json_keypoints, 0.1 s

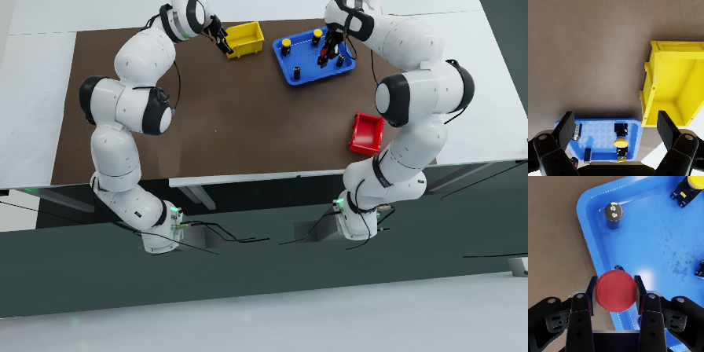R 586 -317 144, 1 27 -96, 100 -6 0, 40. L 644 76 166, 10 -42 -90, 97 23 1, 87. Camera -243 -16 1138, 30 -2 -95, -6 -100 0
{"right": {"points": [584.6, -349.8, 259.8, 555.9, -315.0, 144.6, 616.1, -318.6, 144.3]}, "left": {"points": [631.7, 126.4, 274.4, 696.1, 88.6, 166.2, 591.9, 64.2, 165.7]}}

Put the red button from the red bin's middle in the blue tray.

{"right": {"points": [680.5, -311.4, 237.0, 673.6, -274.9, 122.5, 694.0, -276.8, 122.5]}, "left": {"points": [631.8, 126.6, 274.4, 696.3, 88.9, 166.3, 591.9, 64.5, 165.7]}}
